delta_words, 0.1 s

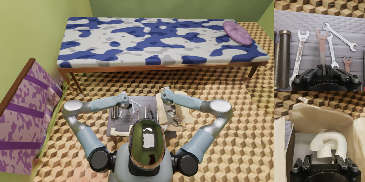R 311 1135 664, 25 90 35, 97 -26 -1, 50. L -63 1196 631, 11 96 26, 99 -12 3, 8. Camera 1278, 1 82 57, 100 -1 0

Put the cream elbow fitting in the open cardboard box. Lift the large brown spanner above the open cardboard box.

R left 12 up 46 near 11 tipaway 4 ccw 1 tipleft 9 open 1 L right 40 up 61 near 5 tipaway 5 cw 3 tipright 12 close 8
